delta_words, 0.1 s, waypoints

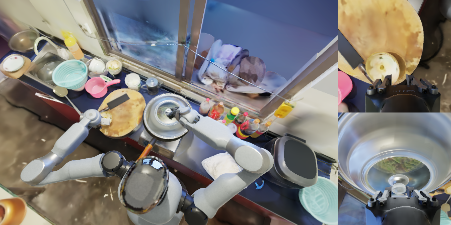R -5 1039 493, -38 77 51, -79 1 -61, 35. L -484 1177 455, -17 95 27, -8 26 -96, 34. Camera 1365, 0 91 42, 100 0 0

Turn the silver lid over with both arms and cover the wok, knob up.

R left 4 down 23 tipaway 0 close 35 L down 1 tipaway 0 close 1
